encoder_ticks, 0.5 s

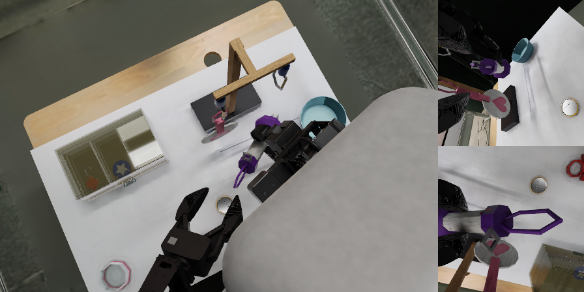R joints 19 -27 37 -127 81 25 70, 261 -91 165, 32 18 -93, 89 29 36, 30. L joints -14 72 -89 -132 -130 12 -23, 194 41 251, 49 -70 -52, 62 70 -36, 60. Camera 157 65 1023, 16 -8 -98, -44 -90 0
2260,1740,2474,600,2966,2333,2840,30,1886,2868,1037,542,572,2182,1784,60

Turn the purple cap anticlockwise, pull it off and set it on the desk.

2260,1740,2474,600,2966,2333,2840,0,1858,2852,1040,503,540,2081,1747,60
